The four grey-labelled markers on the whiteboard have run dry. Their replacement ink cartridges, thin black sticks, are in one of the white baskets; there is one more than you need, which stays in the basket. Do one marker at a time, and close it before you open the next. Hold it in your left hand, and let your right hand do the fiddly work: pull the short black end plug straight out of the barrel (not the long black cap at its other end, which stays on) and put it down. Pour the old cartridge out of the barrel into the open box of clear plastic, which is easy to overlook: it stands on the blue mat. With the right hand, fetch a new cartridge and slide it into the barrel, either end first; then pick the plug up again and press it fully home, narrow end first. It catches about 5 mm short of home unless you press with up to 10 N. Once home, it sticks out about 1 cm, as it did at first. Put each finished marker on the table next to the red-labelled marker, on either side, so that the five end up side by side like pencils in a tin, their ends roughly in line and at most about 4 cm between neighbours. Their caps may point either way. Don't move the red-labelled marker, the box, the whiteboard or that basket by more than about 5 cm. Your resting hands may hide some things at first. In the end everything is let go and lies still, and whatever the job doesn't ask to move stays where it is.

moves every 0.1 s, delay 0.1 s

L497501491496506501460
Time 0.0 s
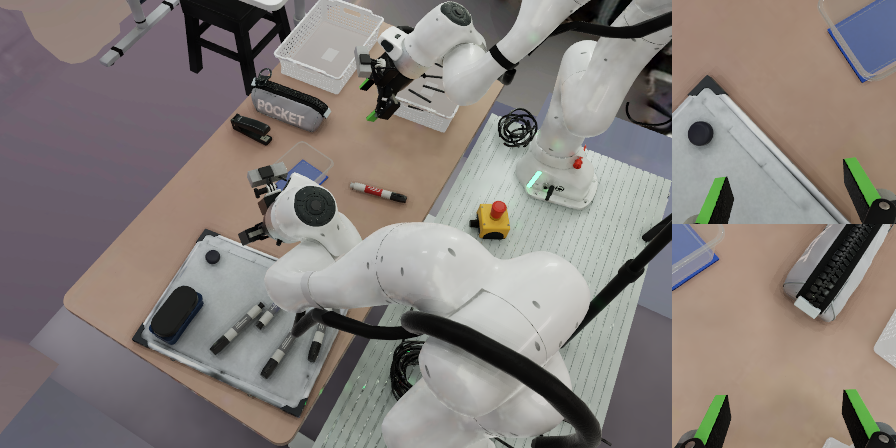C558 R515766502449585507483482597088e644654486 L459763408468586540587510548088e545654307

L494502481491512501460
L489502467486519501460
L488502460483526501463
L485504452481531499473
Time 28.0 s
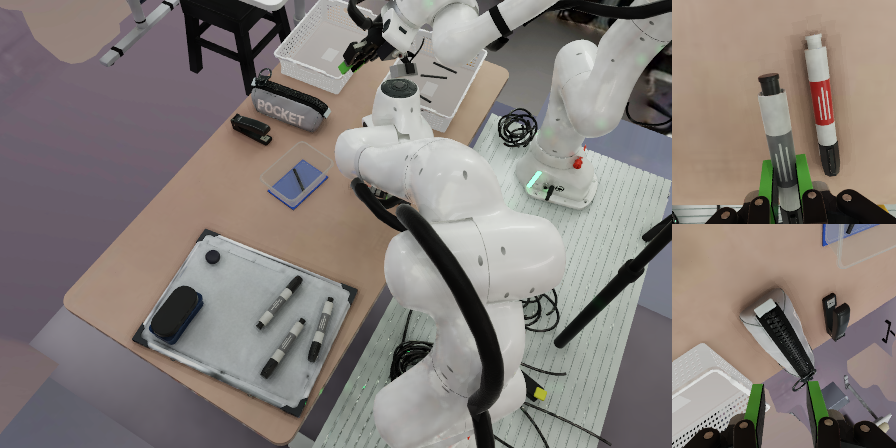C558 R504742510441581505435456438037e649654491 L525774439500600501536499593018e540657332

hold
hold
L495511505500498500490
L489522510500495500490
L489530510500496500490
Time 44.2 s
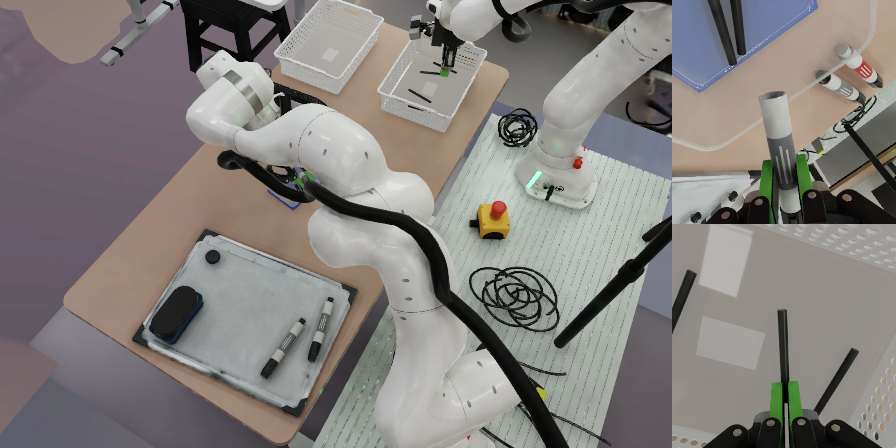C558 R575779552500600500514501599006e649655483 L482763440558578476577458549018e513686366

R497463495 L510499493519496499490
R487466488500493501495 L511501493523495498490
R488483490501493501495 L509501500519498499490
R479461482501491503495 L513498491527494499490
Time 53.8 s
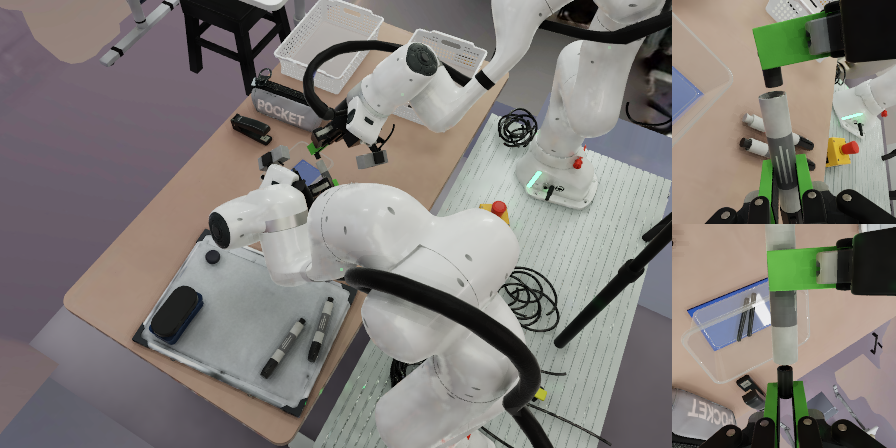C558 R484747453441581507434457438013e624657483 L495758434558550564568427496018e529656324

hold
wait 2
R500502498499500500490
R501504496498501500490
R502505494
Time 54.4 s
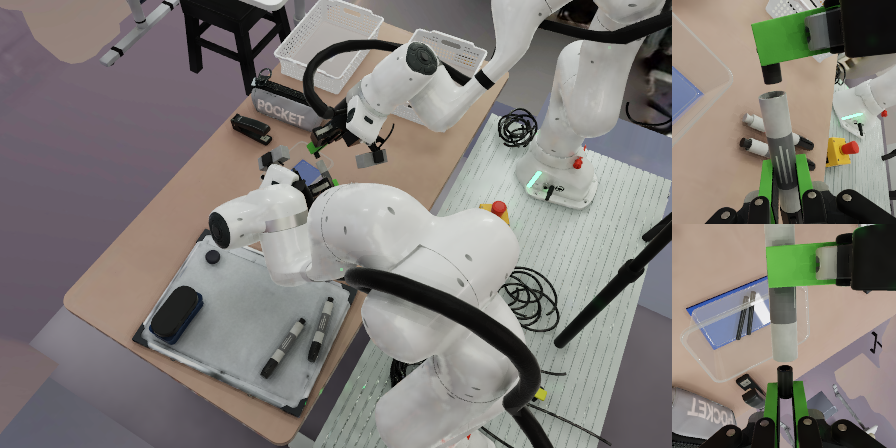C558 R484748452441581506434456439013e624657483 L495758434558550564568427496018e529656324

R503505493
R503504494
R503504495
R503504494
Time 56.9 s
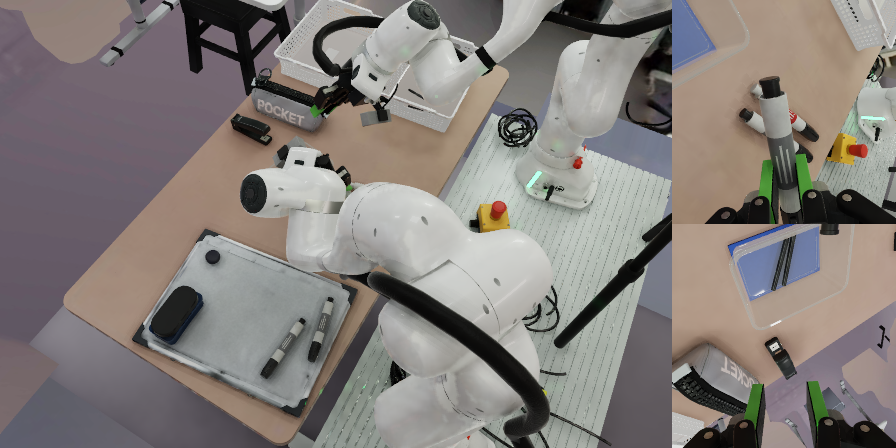C558 R490743484442581506433456440037e635655486 L505761433542578547567439543018e537654316

R511497524 L515508497480487505490
R507499514 L512505497484488504490
R508497522 L515508497482487507490
R503499505 L511507497486487506490
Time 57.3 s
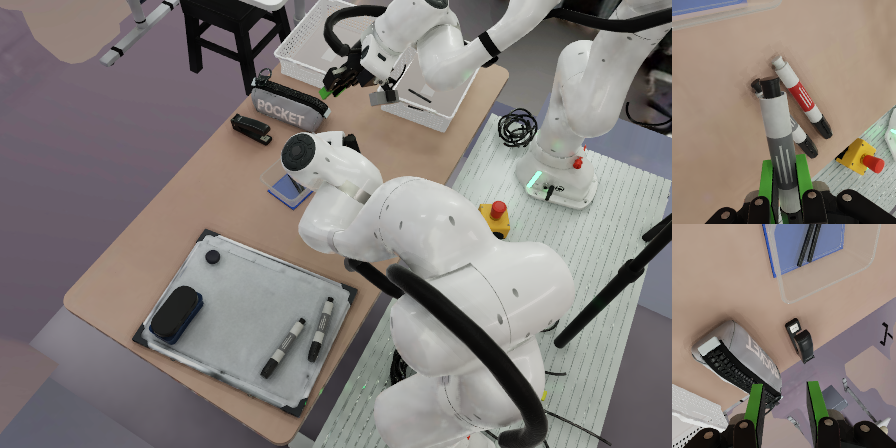C558 R493742490442581506433456439037e639654487 L510763432530589534560454566018e540654315

R505498511 L514511496483486508490
R504498509 L511508498487487507490
R503498505 L514514499484486510490
R500500498 L508511500490489506490
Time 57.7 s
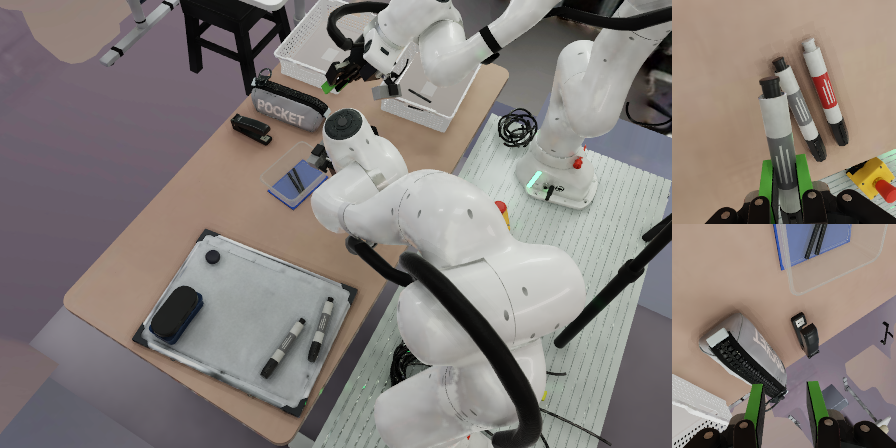C558 R494742493442581505434456439037e640654487 L516768431515597519548476584018e542654318

L512516499486486509490
L511513498488484509490
L513514499487487511490
L507506503495494505490
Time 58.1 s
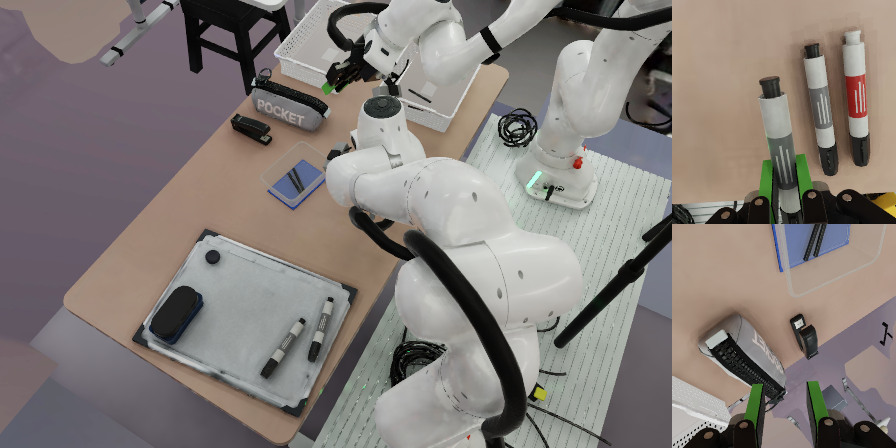C558 R494742493442581505434456439037e640654487 L522774430501600503533497594018e542655323

L497501500
L497498499
hold
hold
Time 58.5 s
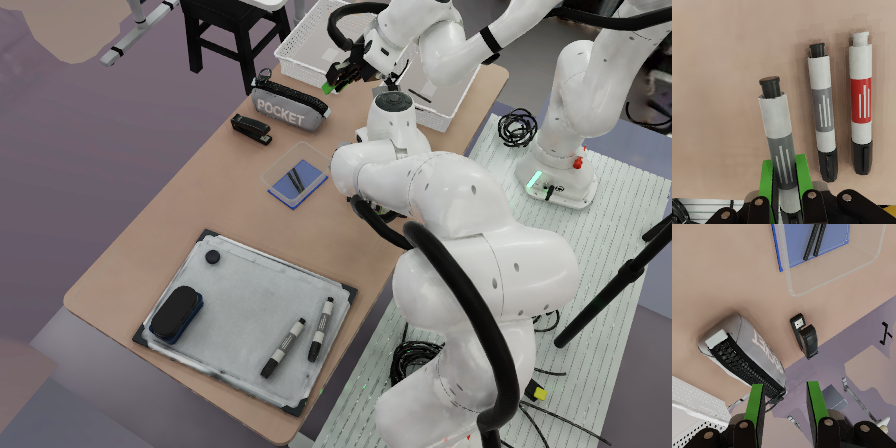C558 R494742493442581505434456439037e640654487 L522774430499600502532499595018e542655325

hold
hold
L494511505
L488523509
L488531509
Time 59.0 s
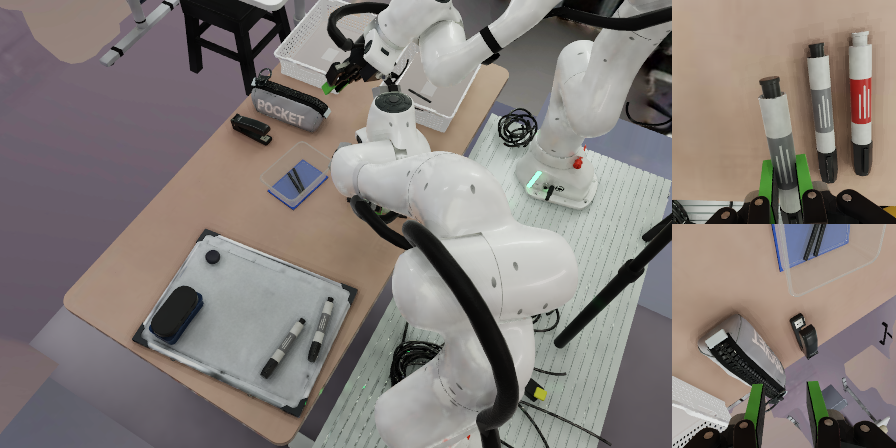C558 R494742493442581505434456439037e640654487 L519780432500600502531498595018e540656328

L493528506
L499518502
L499515501
L499509501500500501514
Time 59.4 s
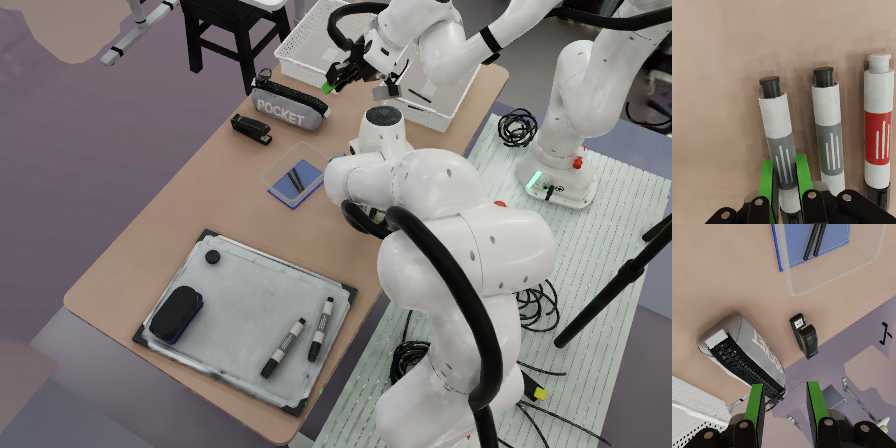C558 R494742493442581505434456439037e640654487 L518787432500600502532498595018e537657334

L499503501500500501508
L500500500499500500508
hold
hold
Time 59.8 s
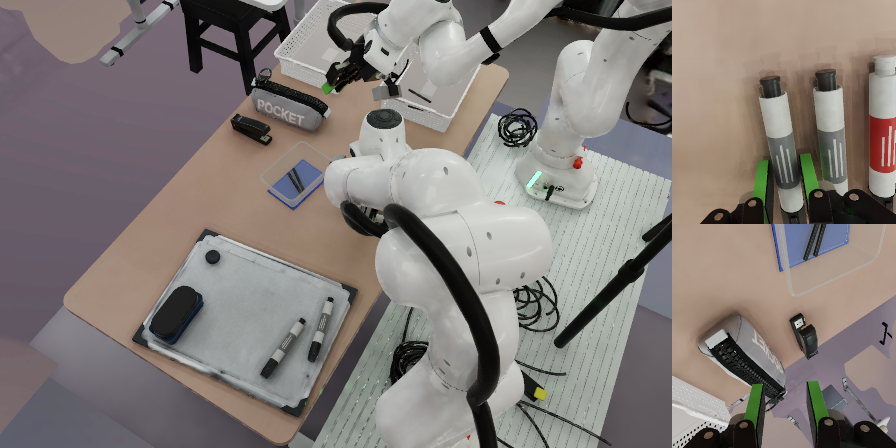C558 R494742493442581505434456439037e640654487 L518788432500600501532499595026e537658335

hold
hold
hold
hold
hold
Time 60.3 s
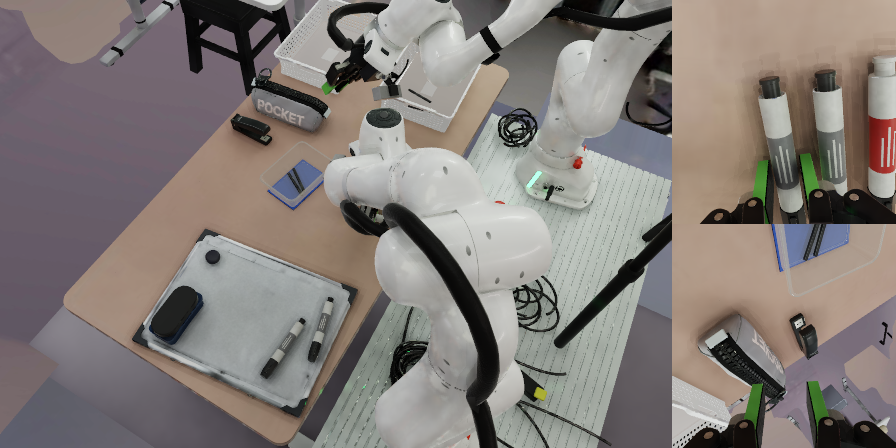C558 R494742493442581505434456439037e640654487 L518788433500600501532499595026e538657332

hold
L498486498
L497472496
L491453485500504500500
L487446475500508500500
L476463457500520500512
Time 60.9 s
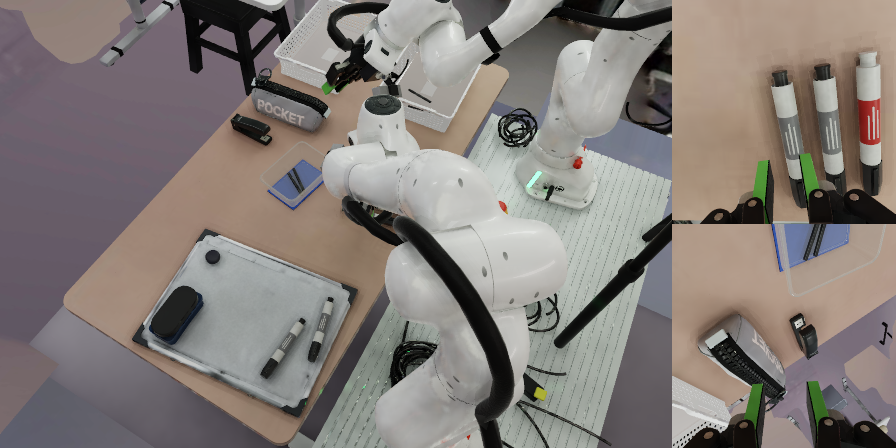C558 R494742493442581505434456439037e640654487 L514769426499600501542499591027e542655321

L470482444500532500512
L465499436500536499510
L465498438501537499500
L465497439501537500500
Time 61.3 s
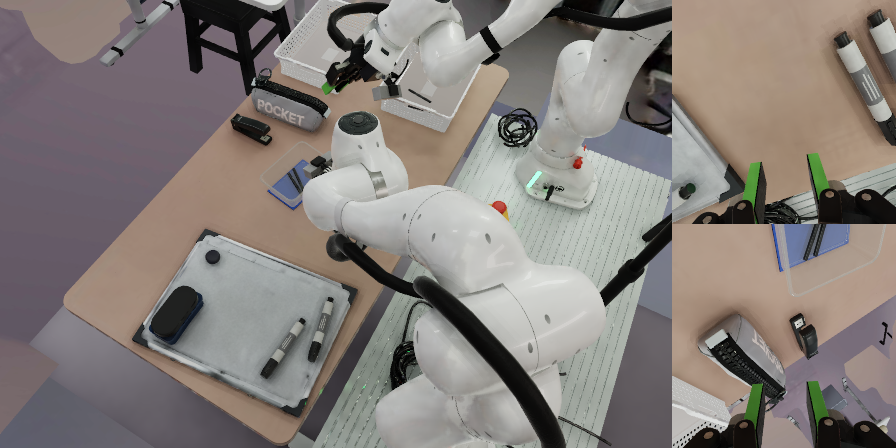C558 R494742493442581505434456439037e640654487 L499767401501600501583499556038e548654302

L465498438500536500500
L465501438500537500500
L465503439500537500500
L465507439501536500500
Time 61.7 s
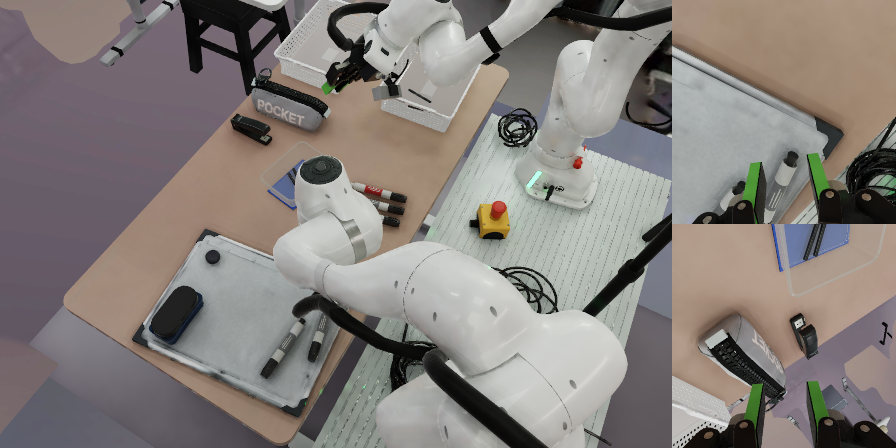C558 R494742493442581505434456439037e640654487 L485767376502600500600498503038e551657286

L465509438500537500500
L468510443500534500500
L471510449500531500500
L479507463501523500500
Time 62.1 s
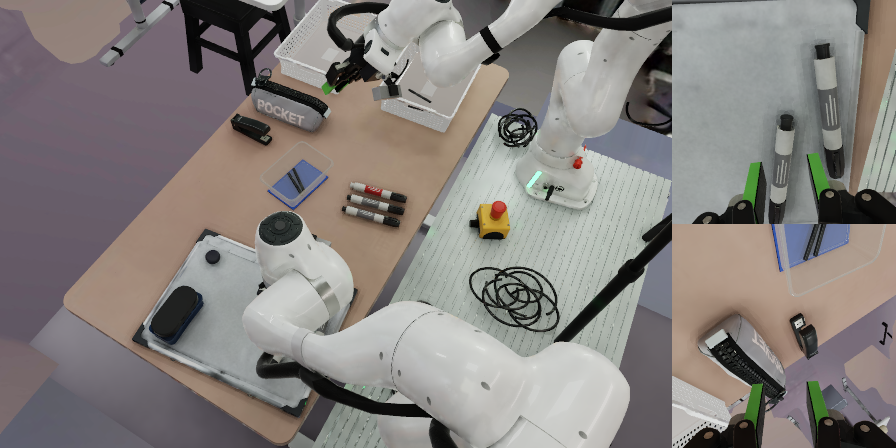C558 R494742493442581505434456439037e640654487 L473771355502600499591498459038e553660278

L484505473501516501500
L494502489500508501500
L499502497
hold
